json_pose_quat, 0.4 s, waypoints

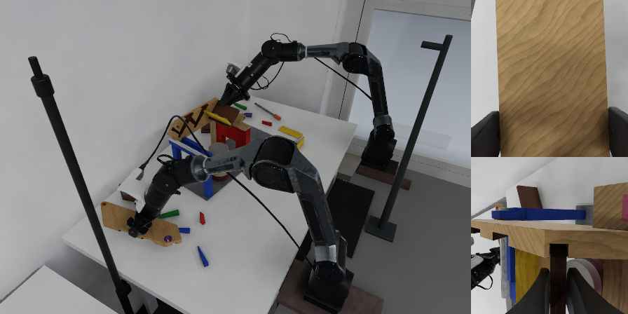R 471 -23 231, 39 70 -60, -10 -62 -78, 10. L 482 403 73, 46 13 -88, 21 -98 -3, 67. Camera -27 787 775, 38 -68 -63, -87 -49 0
{"right": {"position": [0.471, -0.023, 0.231], "rotation": [0.418, -0.885, 0.129, -0.157], "gripper": 0.010}, "left": {"position": [0.482, 0.403, 0.073], "rotation": [0.043, -0.963, -0.101, -0.245], "gripper": 0.067}}

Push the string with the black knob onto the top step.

{"right": {"position": [0.470, -0.023, 0.231], "rotation": [0.418, -0.886, 0.129, -0.156], "gripper": 0.000}, "left": {"position": [0.533, 0.344, 0.168], "rotation": [0.067, -0.893, 0.025, -0.444], "gripper": 0.026}}
